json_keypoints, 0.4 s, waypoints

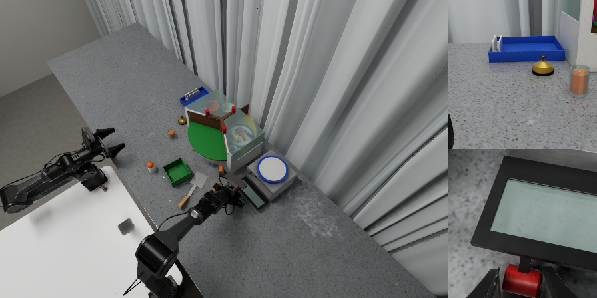R 433 -202 22, 61 15 -78, 21 -98 -2, 22. L 177 312 93, 100 -5 -6, -5 -100 0, 100. Camera 111 -516 1065, 34 41 -84, 77 -64 0
{"right": {"points": [360.1, -219.8, 115.7, 429.0, -181.5, 22.9, 437.8, -222.3, 22.0]}, "left": {"points": [57.5, 318.0, 99.5, 174.1, 252.1, 92.9, 180.2, 371.8, 92.9]}}

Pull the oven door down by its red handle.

{"right": {"points": [361.5, -219.0, 110.1, 432.2, -184.1, 17.9, 439.9, -219.0, 17.5]}}
